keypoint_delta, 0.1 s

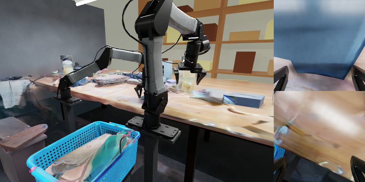R 252 159 717, 1 97 24, 100 1 -9, 98. L 57 299 883, -1 100 4, 79 4 -61, 98. Camera 316, 0 28 96, 100 1 0

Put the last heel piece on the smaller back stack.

R500500500496500500505500500 L498493501510498497502502502
